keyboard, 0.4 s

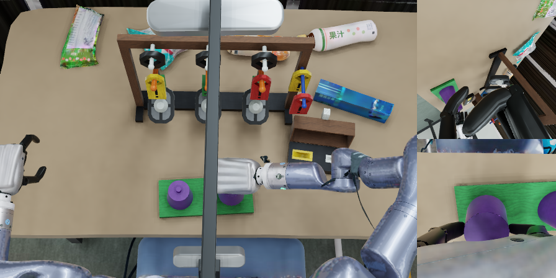R 56 1194 362, 0 100 -2, -100 0 -1, 55, tips -13 84 140, -25 125 153, -27 73 96, -43 81 86, -57 79 69. L -384 1102 407, 64 59 49, -15 -54 83, 55, tips 24 79 132, 44 123 147, 37 72 86, 53 78 76, 67 77 62. Camera 1278, 0 93 38, 100 0 0

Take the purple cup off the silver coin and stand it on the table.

R> d30 r40 s13 e2 x17 thumb 0 1 -1 L> z3
